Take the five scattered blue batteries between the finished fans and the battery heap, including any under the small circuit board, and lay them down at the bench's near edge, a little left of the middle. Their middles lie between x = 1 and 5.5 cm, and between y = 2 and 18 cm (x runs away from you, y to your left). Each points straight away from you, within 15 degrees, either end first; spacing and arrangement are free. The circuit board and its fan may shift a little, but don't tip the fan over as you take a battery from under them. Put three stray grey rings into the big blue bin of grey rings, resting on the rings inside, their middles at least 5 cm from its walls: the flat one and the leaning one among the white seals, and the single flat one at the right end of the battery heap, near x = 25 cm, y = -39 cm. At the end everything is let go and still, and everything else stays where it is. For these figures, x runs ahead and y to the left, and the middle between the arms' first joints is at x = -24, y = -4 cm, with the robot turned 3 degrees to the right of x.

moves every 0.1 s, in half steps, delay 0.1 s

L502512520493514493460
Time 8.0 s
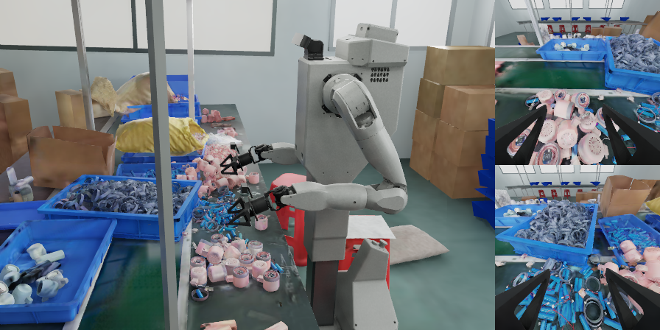C520 R467687748407536490489500599089e625677758 L481689623407536488488502599089e639677645

L502526540487528487460
L502534553482538482463
L503532545482536482483
L503532547482536482500
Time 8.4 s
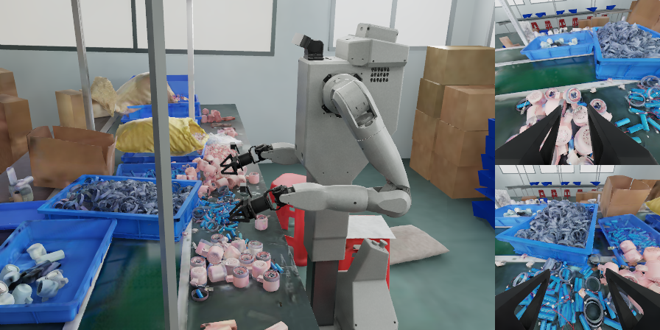C520 R467687748407536490489500599089e625677758 L482693632410544503509511599038e639676634

L501532548482536482500
L501532548482536482500
L501532542480536482500
L499530542480536482500
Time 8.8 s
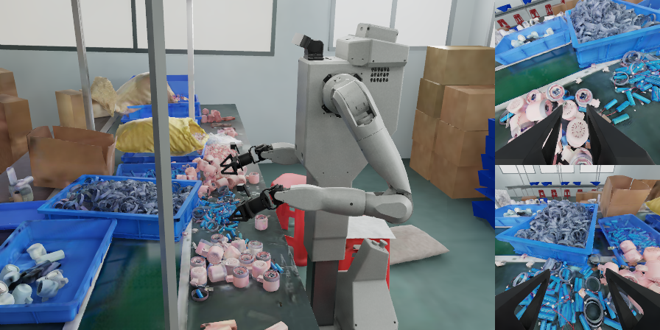C520 R467687748407536490489500599089e625677758 L483699643419556519535519592038e634675618

L499530542482536484500
L498528540482536484500
L500530540482536484500
L498530538480534484500
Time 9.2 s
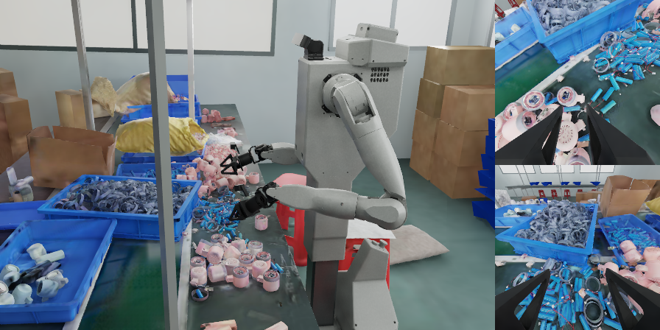C520 R467687748407536490489500599089e625677758 L485705654433567532560523577038e624674603

L494528536480534484500
L494528538482534484500
L492524535481534486500
L491526531479534486500
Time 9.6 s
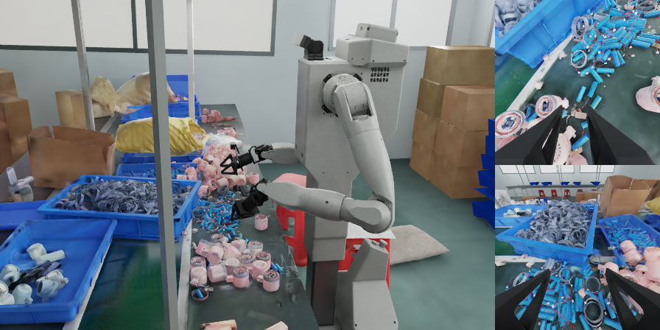C520 R467687748407536490489500599089e625677758 L486712664450578538579523557038e608672593

L491528531480534484500e408494476
L487530523480534484500e405494482
L482526516481532486500
L485520510482534484500
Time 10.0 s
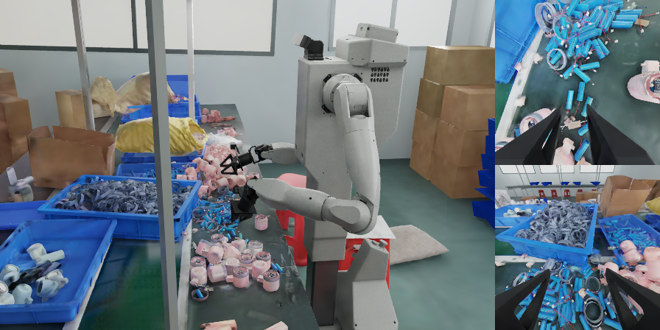C520 R467687748407536490489500599089e625677758 L487718672470587538593518534038e592670588

L484520500479534486500
L480518496483526490500
L480516498488516495500
L486508497496506498500e488508515
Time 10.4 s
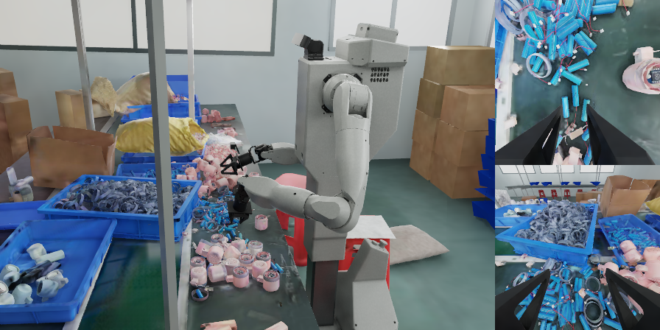C520 R467687748407536490489500599089e625677758 L485721673482593533598514515038e580668586

L498512500e510516521
L507520509
L509522509
L504518504
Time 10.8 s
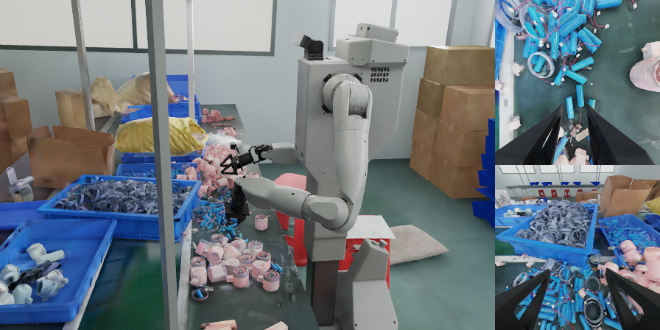C520 R467687748407536490489500599089e625677758 L484724674483593533598513514038e579670589

L500518502
L500516502e508514519
L500512502e508512517
L506508505
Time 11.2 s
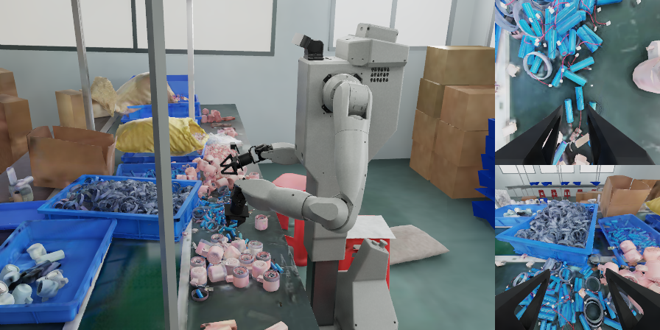C520 R467687748407536490489500599089e625677758 L483725674482593533598514514038e579671590

L508506503
L504504496
L502504496
L502504496
L502504498
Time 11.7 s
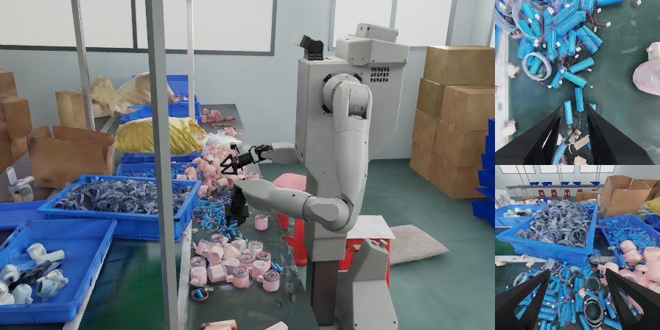C520 R467687748407536490489500599089e625677758 L484726675483593533598513514038e580672592

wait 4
L503522508
L506544515498504500500
L504550521
L502544522
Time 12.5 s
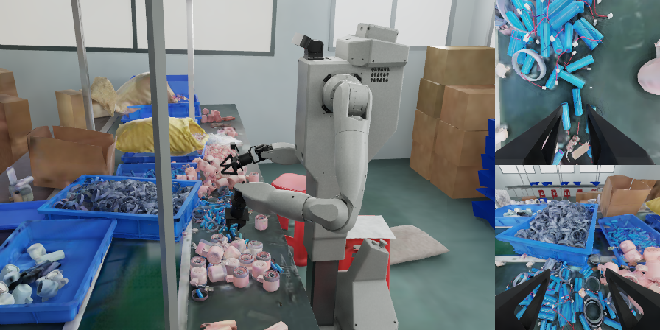C520 R467687748407536490489500599089e625677758 L485733676485593532599512512038e580673594

L492526515
L491518507e507514525
L494508503502500502469e510510517
L500506504502500502469
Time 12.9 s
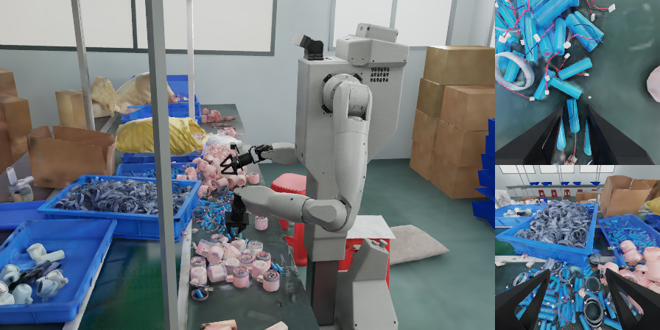C520 R467687748407536490489500599089e625677758 L483736678484593533598513512027e580675597

L504504502500500500481
L504502500500500500495
L502502500500500500494
L502502500500500500494
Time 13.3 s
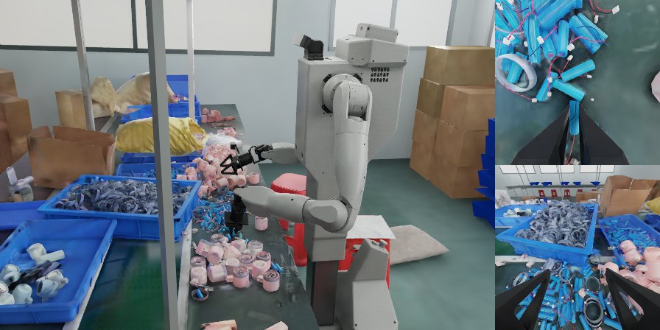C520 R467687748407536490489500599089e625677758 L483736678483593533598513512014e581675598

L502484500
L502468500
L502442498498516500490
L496420498500534502490
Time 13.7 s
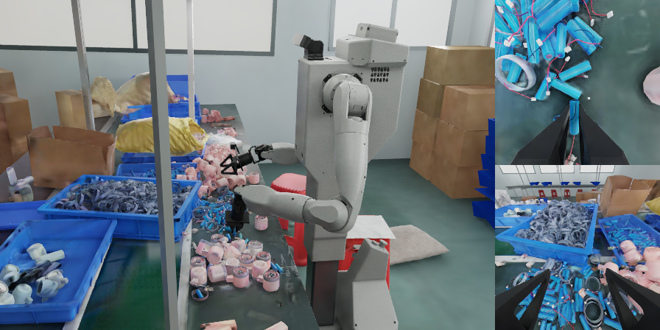C520 R467687748407536490489500599089e625677758 L487733679487593534599510509014e579674596

L483438492500526504490
L469464485499506508490
L485488494
L506504503
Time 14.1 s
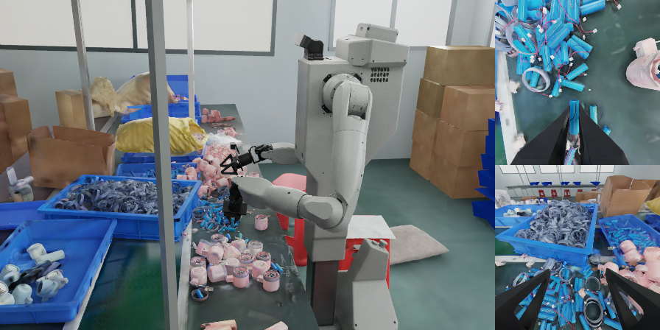C520 R467687748407536490489500599089e625677758 L483724678488593535599514498014e575671592

L504502502
L496498500
L496496500
hold
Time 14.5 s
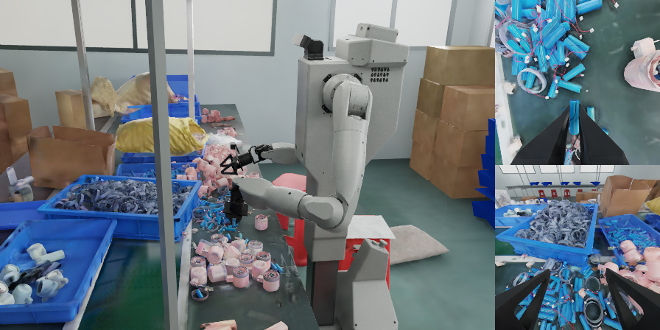C520 R467687748407536490489500599089e625677758 L485725678489593535599513497014e576670591

L521498496498516498490
L541500492498532498490
L552500485496542498490
L549500477496540500490
L545496479496540500490
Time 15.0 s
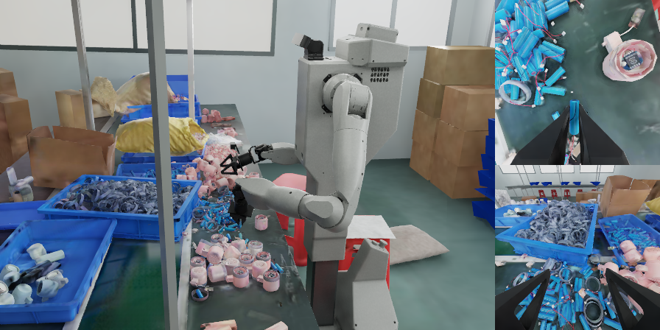C520 R467687748407536490489500599089e625677758 L494726677500593536596510473014e575668587

L546496483496540498490
L548498485496542498490
L546496485496542500490
L548496483496540500490
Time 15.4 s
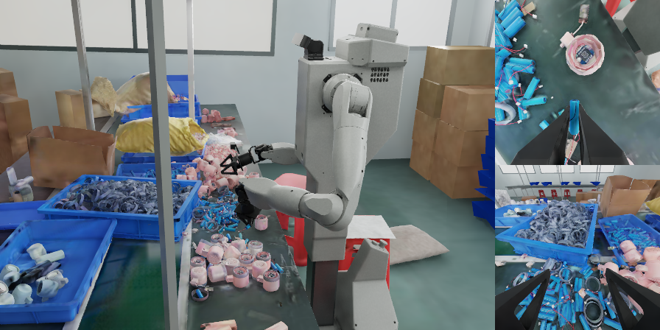C520 R467687748407536490489500599089e625677758 L505726675512594532584508446014e574664581

L548496483496540498490
L548498483498540498490
L548498483498542500490
L548498483496542500490
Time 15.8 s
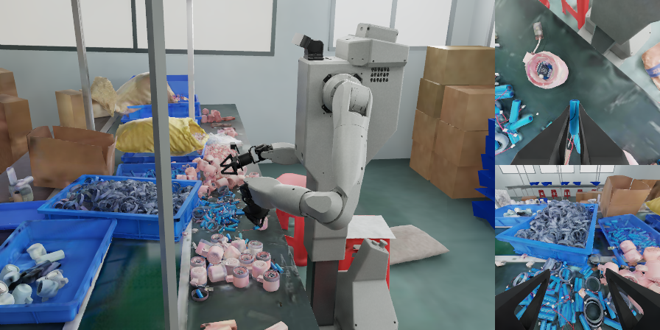C520 R467687748407536490489500599089e625677758 L515726673522594526565506425014e574661578

L550498483496540498490
L548498487498540498490
L548498485498540498490
L544510485496542498490
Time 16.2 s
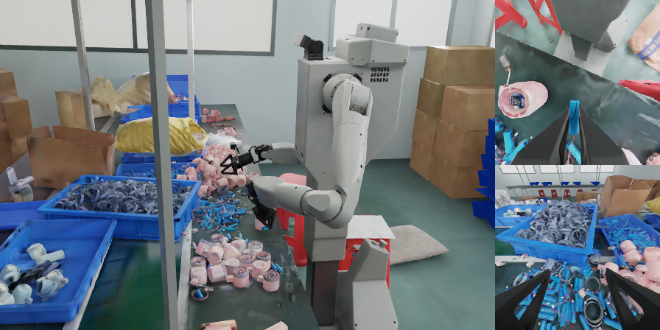C520 R467687748407536490489500599089e625677758 L526726670530594517541503409014e573659575

L542520486496542500490e481486492
L527534491498532500490e478490498
L511542491498524500490
L493538491498512502490
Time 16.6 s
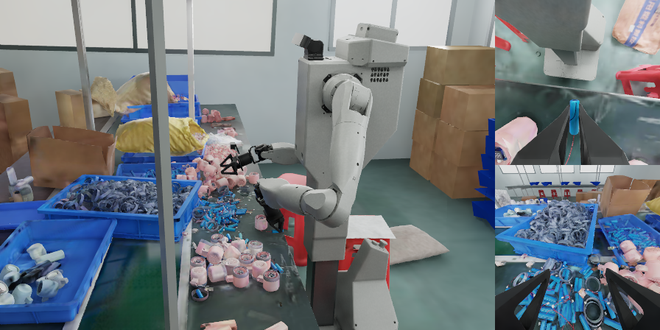C520 R467687748407536490489500599089e625677758 L534732668534594507518501402014e571658575

L494532499
L499520508
L501514506e488498501
L502508502502500500514e490494497
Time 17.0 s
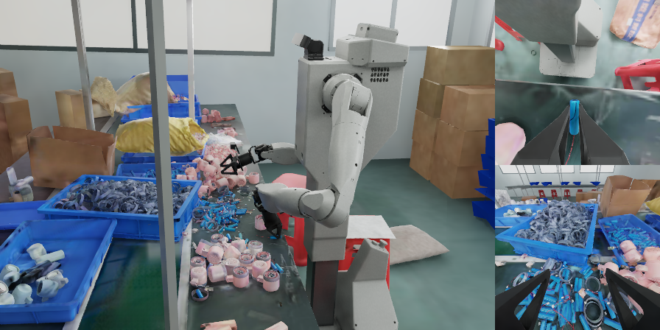C520 R467687748407536490489500599089e625677758 L533736668533594506516501401014e570658576

L500506498500500500510
L500504500500498500508
hold
L502502498
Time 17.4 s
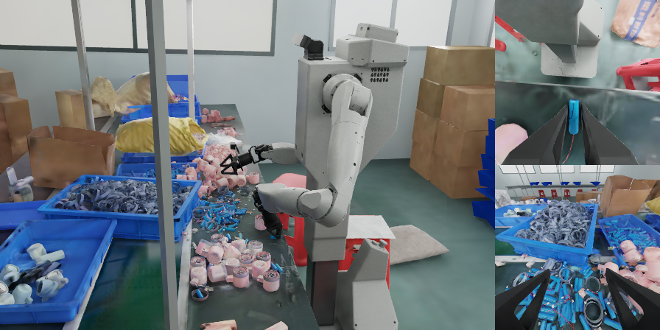C520 R467687748407536490489500599089e625677758 L533736669533594507516502401022e569658575

L502502498
L502486498
L502468498
L500436496500484500500
L496410502502466500500
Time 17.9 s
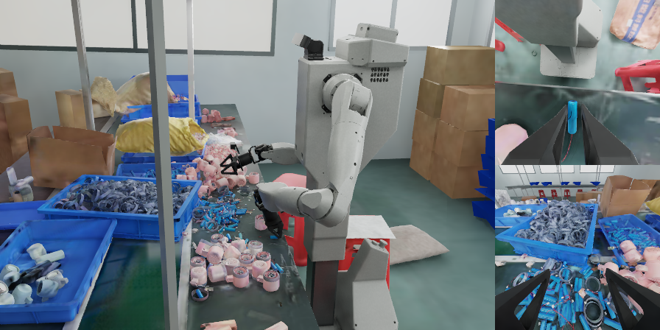C520 R467687748407536490489500599089e625677758 L534732669534594508521501402022e570656574

L492436495500476502500
L501478492498494500500e496484485
L506502497e492492495
hold
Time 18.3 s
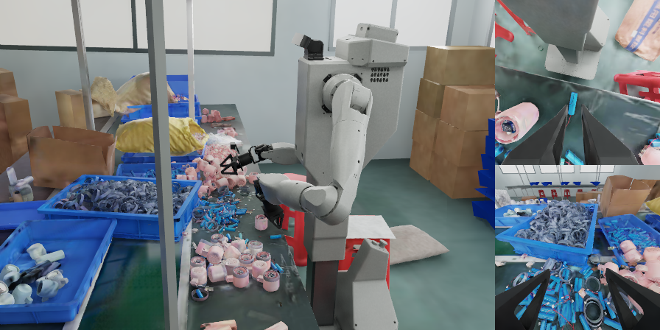C520 R467687748407536490489500599089e625677758 L535724668534594511530500405022e571653570

L488494501
L490494501
hold
hold
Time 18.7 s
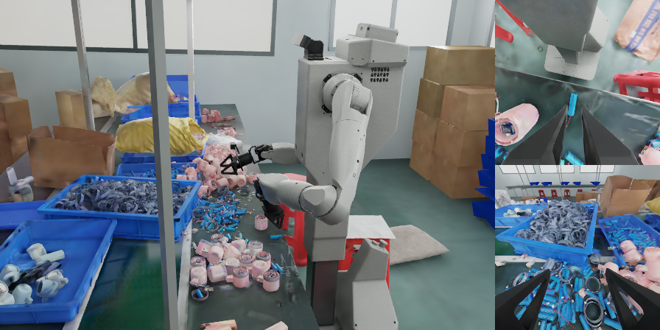C520 R467687748407536490489500599089e625677758 L533723668533594511531500405022e570653570

hold
hold
L484500500500484502517
L466500500498468504517
L454500497496460504511
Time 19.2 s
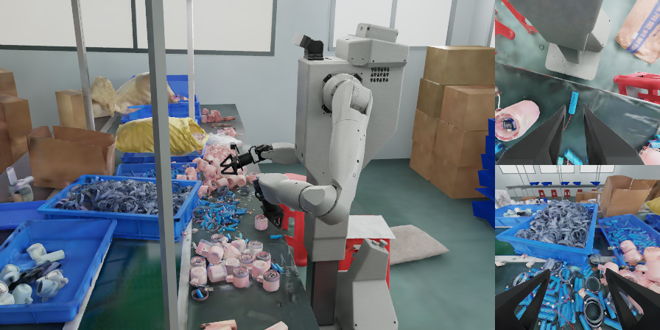C520 R467687748407536490489500599089e625677758 L530723669530595514541501409037e570653571

L456502497494460501500
L460502500496460502500
L460502502496460502500
L460502502496460502500
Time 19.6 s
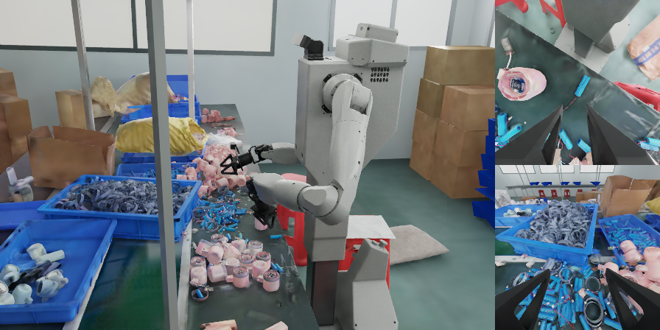C520 R467687748407536490489500599089e625677758 L520722668523596518565498424038e570654571

L460502502496460502500e495504506
L460502502496462504500e495506508
L456500499496462504500
L452500499496460504500
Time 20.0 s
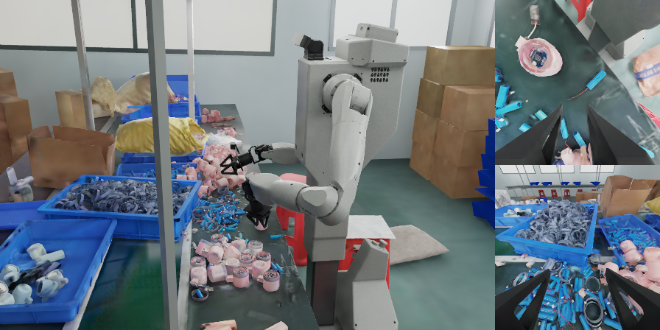C520 R467687748407536490489500599089e625677758 L511722668516597520584498445038e569655573

L454500501496460504500
L462504502496460502500
L463504504496462502500
L462504502496460502500
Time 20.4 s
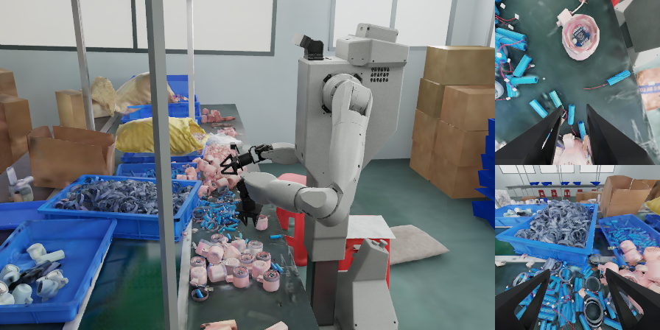C520 R467687748407536490489500599089e625677758 L502722668508598520596498471038e569658576

L462504502496460504500
L472508503498460504500
L481514504498462502500
L491520505498474500500e524534535
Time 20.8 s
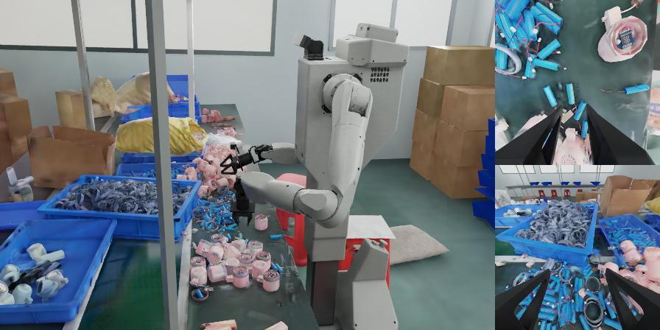C520 R467687748407536490489500599089e625677758 L494722667499598519600501500038e570662580

L495522506498486498500e522532537
L501524510
L509524511
L502516502
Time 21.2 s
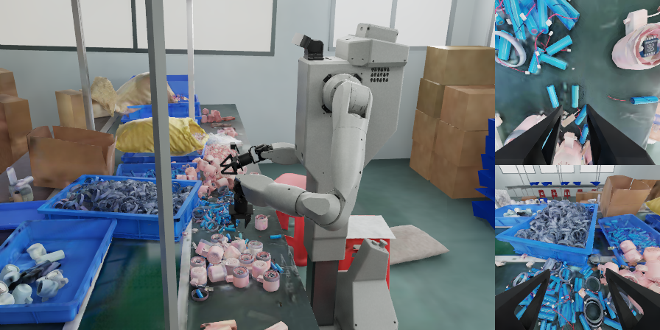C520 R467687748407536490489500599089e625677758 L492725669499598518600500506038e572666585

L502516500e518518520
L502518502e524522525
L509520509
L515516510
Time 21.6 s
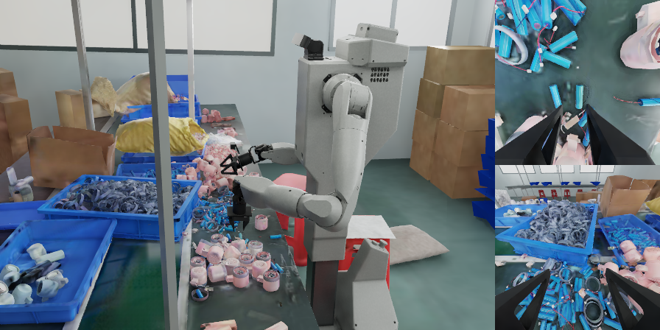C520 R467687748407536490489500599089e625677758 L491728669498598518600501507038e574668588

L508506503
L504504498
L502502498
hold
L500516500500498500500
L498530500
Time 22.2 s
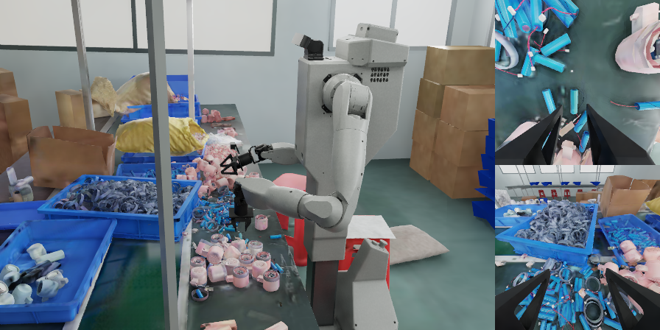C520 R467687748407536490489500599089e625677758 L492729669498598518600500506038e575669589

L498540504
L503542508e520524534
L503532508e522524535
L507526511
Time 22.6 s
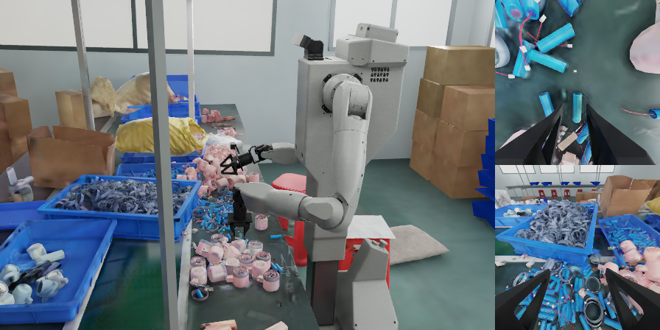C520 R467687748407536490489500599089e625677758 L490735668497598517600502508038e577672592

L513516511500500498469
L504506502500500500469
L504504502500500500480
L506504501500500498495
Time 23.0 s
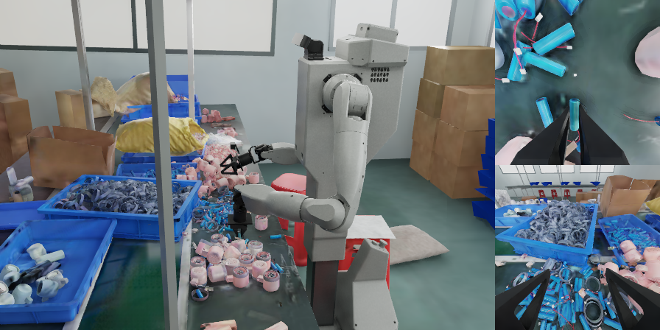C520 R467687748407536490489500599089e625677758 L491737670497598518600502507014e578673595

L506504501500500498495
L506504501500500498495
L505488511
L504470519
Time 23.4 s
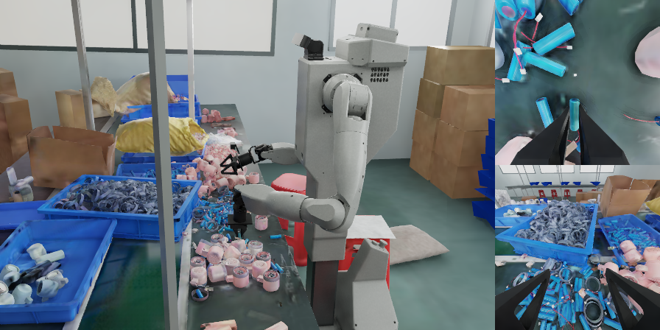C520 R467687748407536490489500599089e625677758 L491737670498598518600501508014e578673595

L500440518e495502508
L493416513e494500501
L483438504501498506490
L492474503
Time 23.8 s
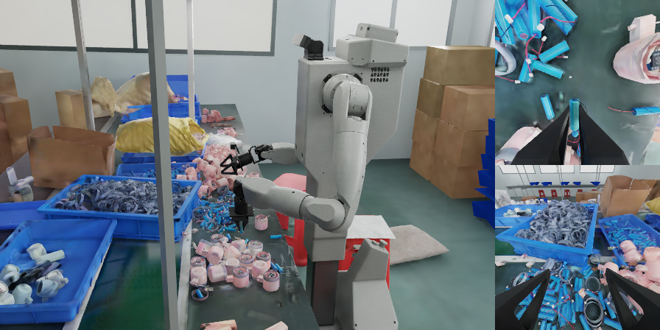C520 R467687748407536490489500599089e625677758 L492725673498598518600500507014e578674596

L496496498
hold
hold
L496498498
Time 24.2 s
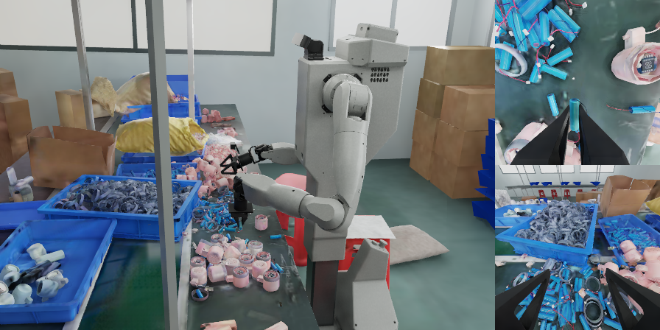C520 R467687748407536490489500599089e625677758 L492725673498598518600500508014e577673595

L496498498
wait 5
L517500496500516500490
L531500489500534500490
L542502482498542500490
L540498482500540500490
L538496484500540502490
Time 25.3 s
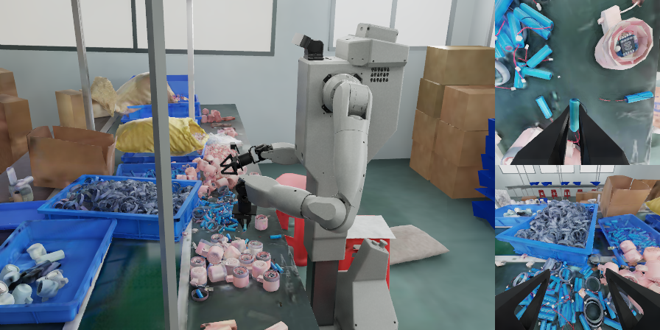C520 R467687748407536490489500599089e625677758 L499726671503598518599500483014e578670590

L540496486500540500490
L542498484500540500490
L540496484500540500490
L540496484500540502490e492468459
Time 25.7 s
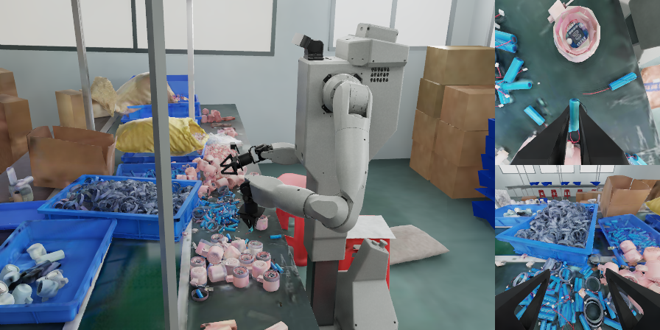C520 R467687748407536490489500599089e625677758 L507726668507598517590501456014e579666583

L540496486500540500490e490468459
L534496482500540502490
L530494481500540502490
L536496484500540502490
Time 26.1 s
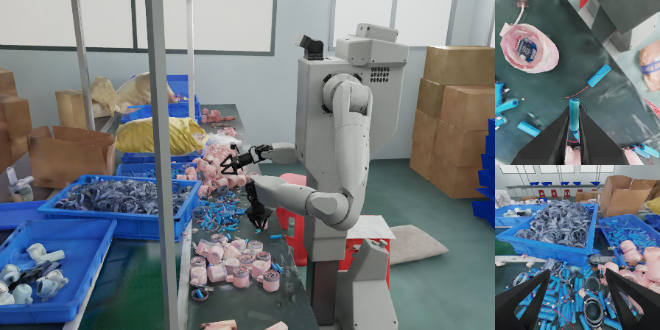C520 R467687748407536490489500599089e625677758 L515726666512598514574501433014e579661576

L541498488500540500490
L540498486500542502490
L538498486500542502490e493474473
L536500484500540502490e493474475
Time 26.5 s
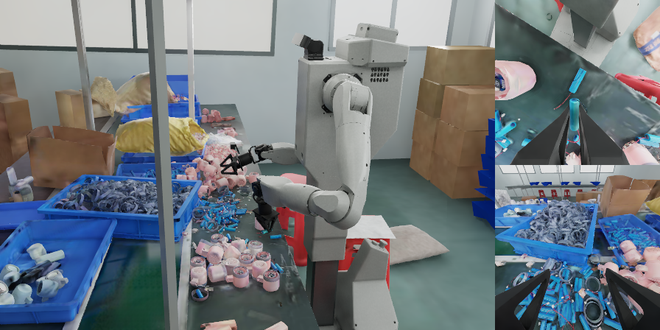C520 R467687748407536490489500599089e625677758 L525726664515598510552501414014e579657572

L532502483500540502490
L526512487500540502490
L527522491500540500490
L521532496500530500490
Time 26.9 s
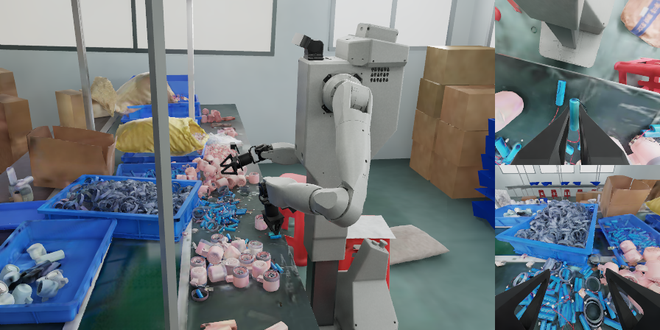C520 R467687748407536490489500599089e625677758 L531729661517598505525501403014e579654569

L510536497500520500490
L502536498500510500490
L500530502
L499520508
